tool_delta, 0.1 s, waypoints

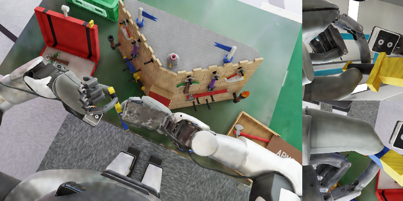R -80 611 115, -88 18 -44, -29 52 80, 24, tips 97 100 121, 80 150 119, 44 105 59, 26 112 67, 5 111 69. L -92 555 146, 93 6 35, -34 48 81, 10, tips 46 -115 133, 37 -144 128, 12 -108 69, -7 -113 76, -29 -111 74. Camera 974, 0 97 24, 100 0 0

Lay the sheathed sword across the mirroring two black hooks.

R500501500500501501493i499495499 L501499500500501500490t500501501i500501500
